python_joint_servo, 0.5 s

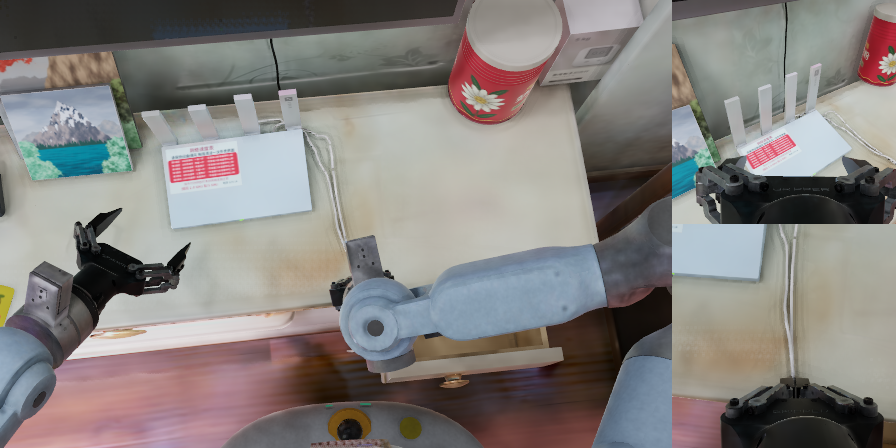R joints 14 60 -79 120 130 1 75, 351 -28 371, 33 6 -94, 17 -99 0, 3. L joints 134 -15 -85 -136 -74 25 -5, 401 237 558, 68 -39 -62, -50 -87 0, 103. Camera 122 14 1558, 26 -1 -97, -5 -100 0
right.servo_j([0.246, 1.039, -1.386, 2.088, 2.270, 0.026, 1.302])
right.gripper.move(0.003)
left.servo_j([2.341, -0.268, -1.490, -2.373, -1.290, 0.436, -0.085])
left.gripper.move(0.103)

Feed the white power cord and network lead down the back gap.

right.servo_j([0.243, 1.038, -1.390, 2.089, 2.262, 0.027, 1.300])
right.gripper.move(0.000)
left.gripper.move(0.104)
